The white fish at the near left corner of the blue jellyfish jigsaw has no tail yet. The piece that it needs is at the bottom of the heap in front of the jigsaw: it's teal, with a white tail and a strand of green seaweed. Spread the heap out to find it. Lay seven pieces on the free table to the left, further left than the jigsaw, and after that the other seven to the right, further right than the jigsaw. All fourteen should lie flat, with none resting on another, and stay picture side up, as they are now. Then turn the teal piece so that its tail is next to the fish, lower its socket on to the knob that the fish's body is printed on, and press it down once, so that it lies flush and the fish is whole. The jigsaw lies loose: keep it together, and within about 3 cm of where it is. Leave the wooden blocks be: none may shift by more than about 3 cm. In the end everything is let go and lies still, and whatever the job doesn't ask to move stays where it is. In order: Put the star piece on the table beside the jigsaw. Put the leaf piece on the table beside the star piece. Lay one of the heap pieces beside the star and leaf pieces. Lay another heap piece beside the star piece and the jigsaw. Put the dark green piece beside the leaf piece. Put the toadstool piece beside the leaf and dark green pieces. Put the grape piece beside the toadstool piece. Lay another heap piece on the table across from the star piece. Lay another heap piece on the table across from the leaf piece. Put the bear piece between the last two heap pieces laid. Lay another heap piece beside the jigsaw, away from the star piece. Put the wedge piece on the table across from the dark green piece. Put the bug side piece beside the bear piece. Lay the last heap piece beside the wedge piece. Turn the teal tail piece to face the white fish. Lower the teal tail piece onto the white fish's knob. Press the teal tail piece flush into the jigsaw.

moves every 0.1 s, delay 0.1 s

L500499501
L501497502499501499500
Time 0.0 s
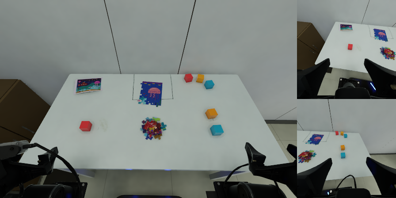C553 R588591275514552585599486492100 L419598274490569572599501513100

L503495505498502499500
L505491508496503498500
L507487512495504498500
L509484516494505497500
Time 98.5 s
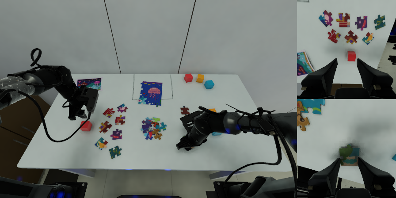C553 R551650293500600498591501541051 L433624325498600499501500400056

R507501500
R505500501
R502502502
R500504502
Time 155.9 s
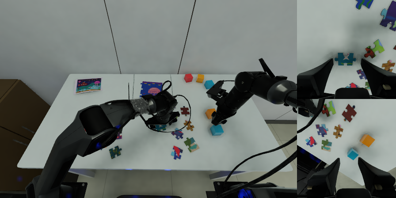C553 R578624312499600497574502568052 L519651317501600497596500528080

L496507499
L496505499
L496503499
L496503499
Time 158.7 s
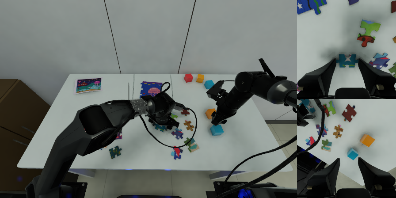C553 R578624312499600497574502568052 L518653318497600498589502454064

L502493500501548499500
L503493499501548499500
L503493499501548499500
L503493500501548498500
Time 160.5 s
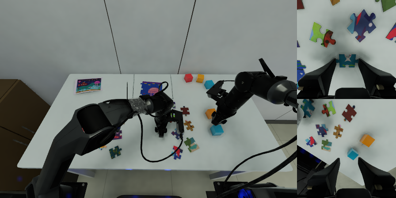C553 R578624312499600497574502568052 L519653318497600500492500400064

hold
hold
L500491501500500500514
L500482501500500500509
L499484500500485500500
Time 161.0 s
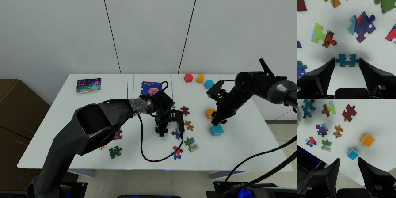C553 R578624312499600497574502568052 L520652319498600501492501400074

L498488499499470500500
L498492499499457499500
L498494499499453500500
L498495499499452500500
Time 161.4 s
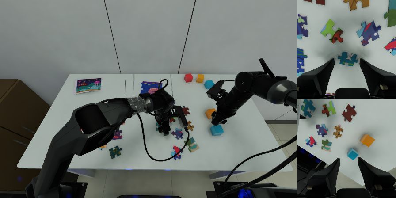C553 R578624312499600497574502568052 L519650319498600500529500404073

L498495498499453500500
L499495498499453500500
L500495498499453500500
L500495498499453500500
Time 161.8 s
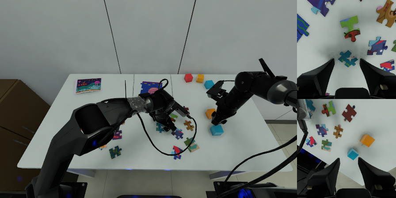C553 R578624312499600497574502568052 L518649319499600498574500433073

L500496497499453500500
L499497492506464499500
L499497487512475499500
L500496485517484499500
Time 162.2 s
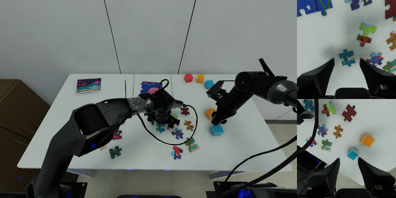C553 R578624312499600497574502568052 L517649317499600501596501472073

L501495488517488498500
L501494491515490497500
L500495496510494498500
L499495496509495498500
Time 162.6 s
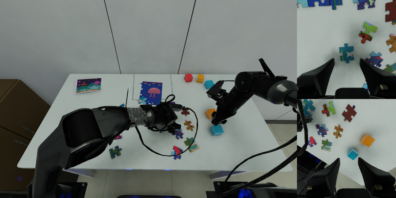C553 R578624312499600497574502568052 L518649313500599517599503485073

L499496494510495498500
L499495492512494498500
L500495493511495498500
L500495496508497498500
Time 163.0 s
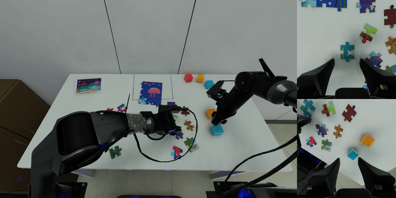C553 R578624312499600497574502568052 L517648311500597525600502490073

L500496498504499499500
L500496499
L499496499
L499496499
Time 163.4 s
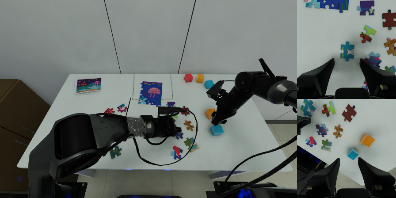C553 R578624312499600497574502568052 L517648311501596529600501493073

L499496499
L499497499
hold
hold
hold
